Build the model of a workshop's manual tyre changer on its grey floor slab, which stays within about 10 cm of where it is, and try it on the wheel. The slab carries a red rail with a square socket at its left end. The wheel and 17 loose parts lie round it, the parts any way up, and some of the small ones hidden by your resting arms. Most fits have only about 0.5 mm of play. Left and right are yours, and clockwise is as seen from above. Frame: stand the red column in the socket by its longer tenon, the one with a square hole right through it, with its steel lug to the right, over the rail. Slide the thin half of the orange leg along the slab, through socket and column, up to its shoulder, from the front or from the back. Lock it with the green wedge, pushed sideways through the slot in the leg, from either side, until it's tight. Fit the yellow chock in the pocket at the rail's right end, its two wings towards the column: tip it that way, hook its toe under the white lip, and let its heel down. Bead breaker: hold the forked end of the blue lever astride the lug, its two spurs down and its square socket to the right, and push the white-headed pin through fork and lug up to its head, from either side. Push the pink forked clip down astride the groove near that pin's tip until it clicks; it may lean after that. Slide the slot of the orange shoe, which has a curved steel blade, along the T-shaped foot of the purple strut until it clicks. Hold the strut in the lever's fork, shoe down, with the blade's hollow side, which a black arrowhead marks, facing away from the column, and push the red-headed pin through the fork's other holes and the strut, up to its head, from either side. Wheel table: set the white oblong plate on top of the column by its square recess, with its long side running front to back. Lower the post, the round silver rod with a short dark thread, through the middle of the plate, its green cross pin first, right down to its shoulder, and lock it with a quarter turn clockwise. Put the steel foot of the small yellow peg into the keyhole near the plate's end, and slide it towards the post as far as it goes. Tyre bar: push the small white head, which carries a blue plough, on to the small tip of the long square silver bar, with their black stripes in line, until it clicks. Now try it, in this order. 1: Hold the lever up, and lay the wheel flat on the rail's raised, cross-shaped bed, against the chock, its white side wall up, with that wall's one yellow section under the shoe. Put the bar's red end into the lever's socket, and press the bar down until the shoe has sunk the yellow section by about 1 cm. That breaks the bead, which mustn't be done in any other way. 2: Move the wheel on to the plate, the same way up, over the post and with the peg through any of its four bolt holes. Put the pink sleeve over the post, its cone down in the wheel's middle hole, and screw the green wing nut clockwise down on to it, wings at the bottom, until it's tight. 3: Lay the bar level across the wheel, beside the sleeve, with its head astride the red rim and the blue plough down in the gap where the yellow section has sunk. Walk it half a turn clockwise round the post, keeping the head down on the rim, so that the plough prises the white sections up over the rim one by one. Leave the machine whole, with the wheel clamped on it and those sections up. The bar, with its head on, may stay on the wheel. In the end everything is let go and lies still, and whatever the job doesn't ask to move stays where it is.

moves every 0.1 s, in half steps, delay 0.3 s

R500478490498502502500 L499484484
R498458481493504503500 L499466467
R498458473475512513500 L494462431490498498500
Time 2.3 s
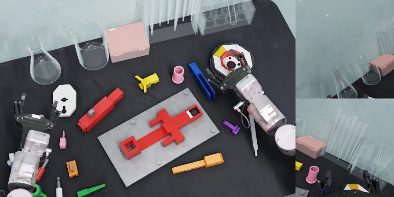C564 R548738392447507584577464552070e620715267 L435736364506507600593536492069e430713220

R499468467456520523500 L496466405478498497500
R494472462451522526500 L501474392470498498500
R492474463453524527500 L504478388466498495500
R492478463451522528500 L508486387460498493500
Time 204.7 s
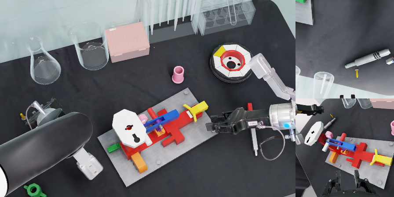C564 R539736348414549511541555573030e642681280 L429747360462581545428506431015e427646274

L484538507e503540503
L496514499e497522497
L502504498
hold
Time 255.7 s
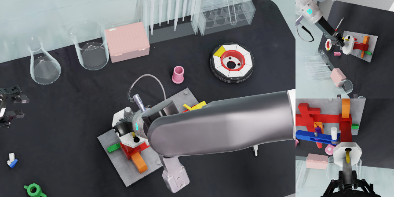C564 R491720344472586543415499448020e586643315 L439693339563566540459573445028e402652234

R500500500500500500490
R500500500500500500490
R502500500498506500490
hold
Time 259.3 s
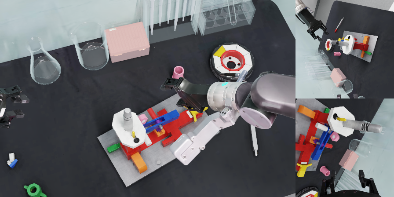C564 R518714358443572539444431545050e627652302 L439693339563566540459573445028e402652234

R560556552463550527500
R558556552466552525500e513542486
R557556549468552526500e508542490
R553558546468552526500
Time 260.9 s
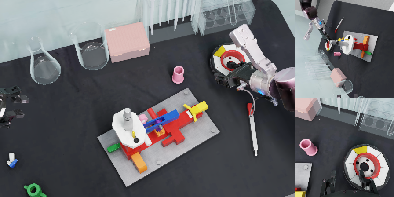C564 R555759396460571558582499557050e626681298 L439693339563566540459573445028e402652234

hold
hold
R493516515
R483532529502500502500
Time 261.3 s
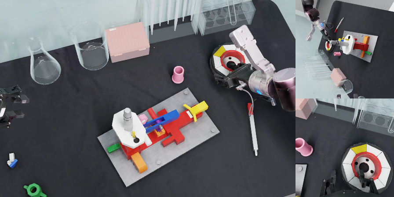C564 R555761397461571558583500556050e622684299 L439693339563566540459573445028e402652234

R483532521
R491520512
R496514511
R494512511
R494506507500500500460
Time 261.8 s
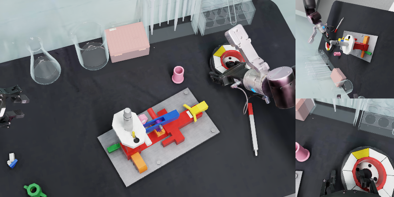C564 R553765401460570558583501556050e618686301 L439693339563566540459573445028e402652234

R498502502500500500460
R498500500500498500462
R498500500500498498464
R500500500500500498464
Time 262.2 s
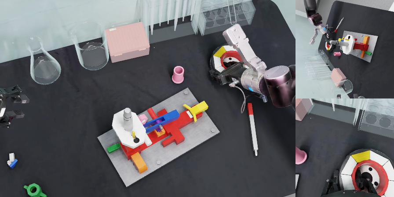C564 R552767403460570558583501556037e616687302 L439693339563566540459573445028e402652234

R500502500500500500464
R500492500
R500480500
R500448502
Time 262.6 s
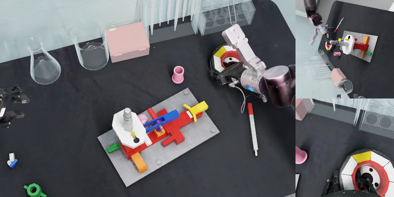C564 R552767403460571558583500556037e616686302 L439693339563566540459573445028e402652234

R501416506
R498436508
R498472508
R500496502
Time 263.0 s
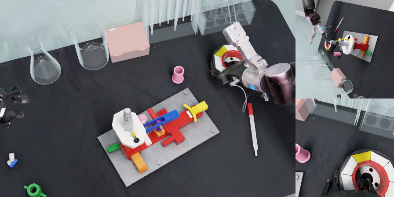C564 R552762401460572557582501557037e618685302 L439693339563566540459573445028e402652234

R500496502
R500496502
R500496502
R500496502
R500496502
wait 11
L578478507502510474500
L655456513503518447500
L677448506499520438500
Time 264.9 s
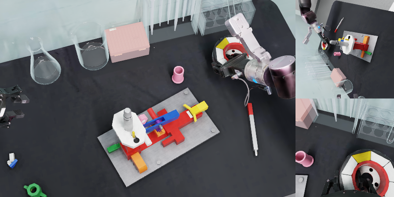C564 R552756402460571558582501557037e620682301 L439693339563566540459573445028e402653236

L664442499495518438500
L642436498493514437500
L630432495490512434500e519548537
L607428497486508433500e519552533
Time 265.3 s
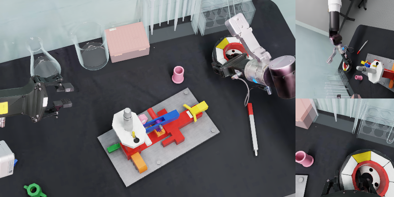C564 R552756402460571558582501557037e620682301 L468682341587537533483585449028e404656241

L594428500482506433500
L572434507477502436500
L561438511475502437500
L543448520471500436500
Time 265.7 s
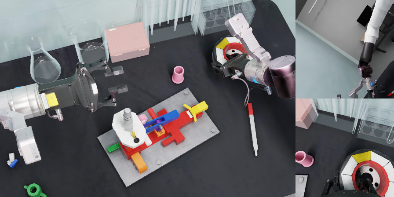C564 R552756402460571558582501557037e620682301 L494664341596487526526577442028e408665250

L531456525467500436500
L519476535462498439500
L512488539460496440500e535562516
L507508544457496444500e537564510
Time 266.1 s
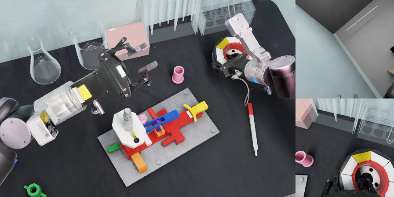C564 R552756402460571558582501557037e620682301 L503651346580450534557542429028e413674255

L502522547453496443500
L504546550448496446500
L509560545448496448500
L514582540443496451500
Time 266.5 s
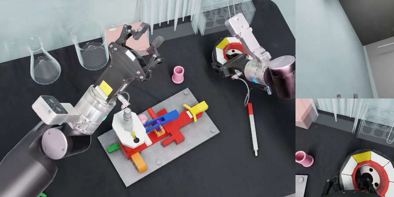C564 R552756402460571558582501557037e620682301 L502651357552436556568491427028e420685258

L521596535441498452500
L532614523438500454500e550562488
L542624513438500456500e552564485
L554638495435502459500
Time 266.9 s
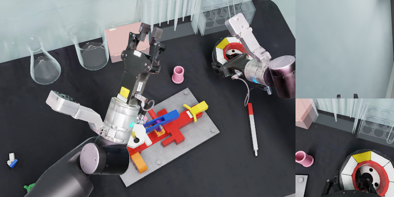C564 R552756402460571558582501557037e620682301 L504668367527450582557439445028e429695259

L567640482433504461500
L583640459432508463500
L595638441432510463500
L550612447461506479500e534544456
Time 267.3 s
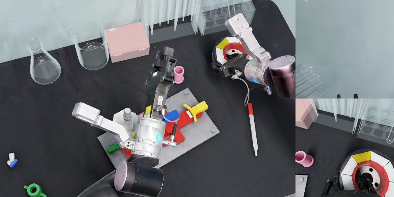C564 R552756402460571558582501557037e620682301 L513697367518489598533407483028e438706256

L502582462491502494500e508538442
L476588468
L472590467
L475588466
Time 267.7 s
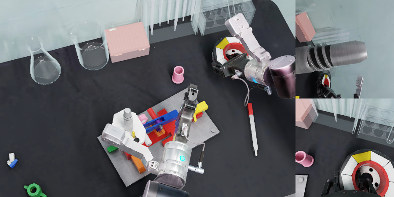C564 R552756402460571558582501557037e620682301 L525719357523513596517402509028e445714250

L477590466
L479592465
L477590464
L488560489
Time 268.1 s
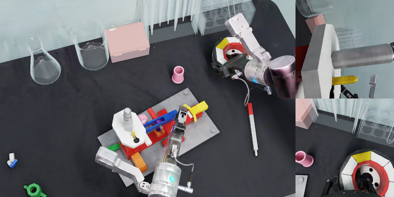C564 R552756402460571558582501557037e620682301 L520733352523513597517402509028e444717241

L499528516e517508498
L506502530e522506511
L503504531
L502504519
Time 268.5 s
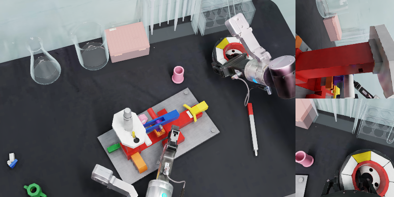C564 R552756402460571558582501557037e620682301 L518747349523514596518402510028e445719235

L500498508
hold
hold
hold
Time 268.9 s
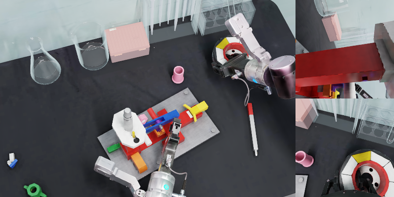C564 R552756402460571558582501557037e620682301 L518747353522515596518402511028e448720237

hold
L501500513
L504502521
L503500523
L502502519
L503502515
L503502513
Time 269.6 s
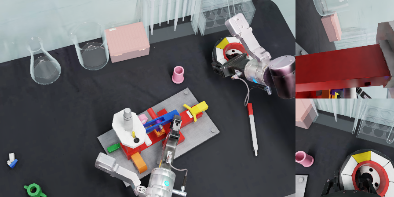C564 R552756402460571558582501557037e620682301 L519748356522515596518402511028e449720239

L503500513
L503500515
L502500511
L501500506502502500472
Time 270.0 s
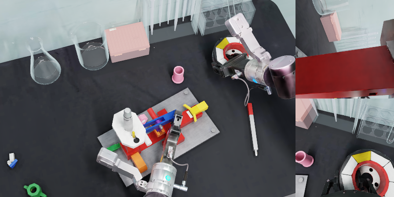C564 R552756402460571558582501557037e620682301 L520748359522515596518402511028e451720241

L500500502502502500472
L498502502500500500483
L498502500500500500483
L498502500500500502483
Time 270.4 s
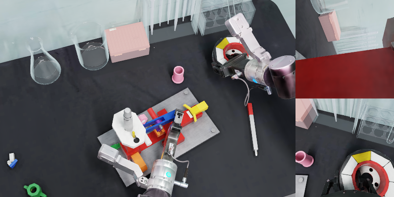C564 R552756402460571558582501557037e620682301 L520748360523514596518402510018e451720242

hold
hold
hold
hold
L500490500504498491490
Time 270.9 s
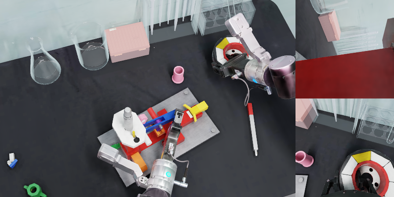C564 R552756402460571558582501557037e620682301 L520748360523514596518402510018e452720242

L502480502510498482490
L504478501513500478490
L504478501513500478490
L502478500511500478490
L502478500511500478490
R515486487 L500476500513500478490
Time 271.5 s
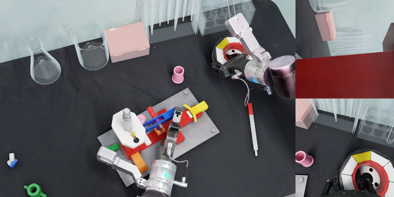C564 R552756402460571558582501557037e620682301 L520744360524502597505400501018e454721240

R532472476502496500490 L498478500513500478490
R548468447506476501490 L498478498511500478490
R552472419510456502490 L497478497511498478490
R544488399508448502490 L497478497513498478490
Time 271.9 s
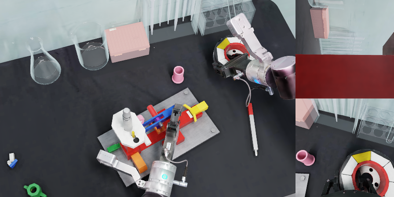C564 R554753400458570558582501558037e625680298 L520739360524489596489401492018e457723238

R526496389506446501490 L497478497513500478490
R500504385504446501490 L495480497511500480490
R487510389502448498490 L495480497511500480490
R470514393500450498490 L497488497507500487490
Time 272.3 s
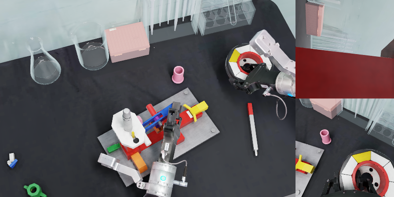C564 R560747381437565543555498584037e637674290 L519734360521477595474405483018e460724237

R461516397499450496490 L500496500
R447518403497452495490
R438516407497454497490
R429520411497456495490e477524522
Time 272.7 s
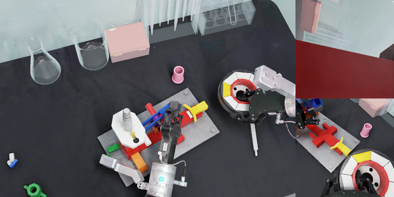C564 R555750358427566517519496598037e640672287 L518731359519471594466408478018e462724237

R426522416497458495490e467530528
R416524423495460497490
R413528428495460495490
R423526457497476495490
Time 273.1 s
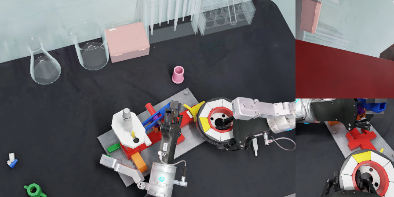C564 R542753341428568492487498599037e636675291 L518731359519471594466409478018e462724237

R436522482498490498490
R470514496
R490506498
hold
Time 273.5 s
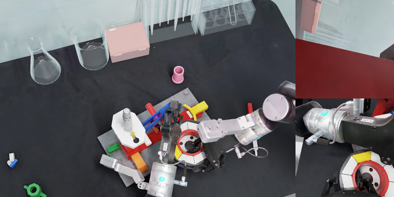C564 R527758331432570478469500595037e628679297 L518731359519470594466409478018e463724237

hold
hold
hold
hold
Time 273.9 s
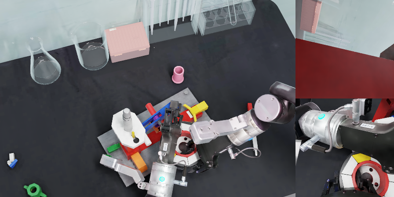C564 R526759331432570477468500595037e625680299 L518731359519470594466409478018e463724237

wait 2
R500500498
R492500510
R485500523
R479498532
R479496532
R479496532
R479496532
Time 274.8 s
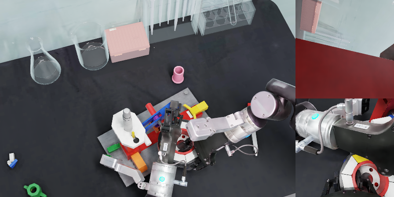C564 R524760334433571477468501595037e622681300 L518731359519470594466409478018e463724237

R481496531
R484496527
R489496522
R490496518
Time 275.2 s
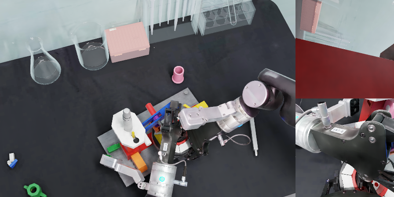C564 R521759340433571477468501595037e617682303 L518731359519470594466409478018e463724237

R493498515
R493498515
R495498515
R495498513
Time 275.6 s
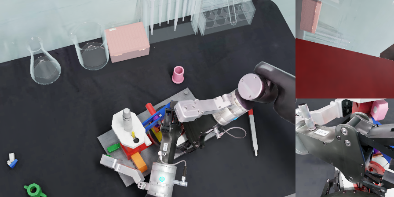C564 R519760344433571477468501595037e613683305 L518731359519470594466409478018e463724237

R496500507
R497502503
hold
hold
